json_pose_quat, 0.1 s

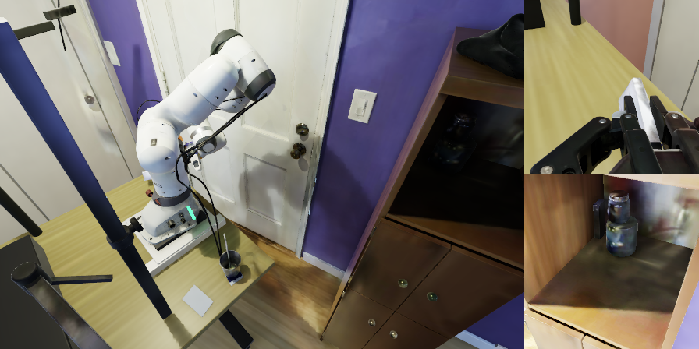R -276 28 66, -38 -88 -29, -92 39 0, 20. Camera 661 -224 811, -53 52 -67, 70 71 0
{"arm": {"position": [-0.276, 0.028, 0.066], "rotation": [0.499, 0.443, -0.668, 0.329], "gripper": 0.020}}

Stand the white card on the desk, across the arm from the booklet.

{"arm": {"position": [-0.293, 0.015, 0.050], "rotation": [0.500, 0.441, -0.669, 0.328]}}
